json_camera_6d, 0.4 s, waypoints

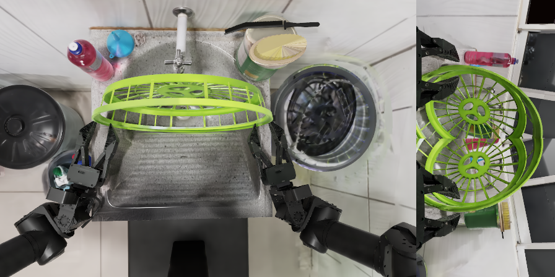R 148 -38 819, -28 -96 10, 95 -26 17, 38. L -278 -38 794, 25 -96 13, 97 25 -5, 39. Camera 853, 6 -2 -100
{"right": {"position": [0.148, -0.038, 0.819], "rotation": [0.141, -0.139, -0.980, 0.951, -0.257, 0.173], "gripper": 0.038}, "left": {"position": [-0.278, -0.038, 0.794], "rotation": [-0.015, -0.136, -0.991, 0.967, 0.249, -0.049], "gripper": 0.039}}

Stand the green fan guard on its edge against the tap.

{"right": {"position": [0.164, 0.011, 0.784], "rotation": [0.142, -0.147, -0.979, 0.950, -0.256, 0.177], "gripper": 0.040}, "left": {"position": [-0.288, 0.011, 0.757], "rotation": [-0.019, -0.142, -0.990, 0.967, 0.250, -0.055], "gripper": 0.040}}
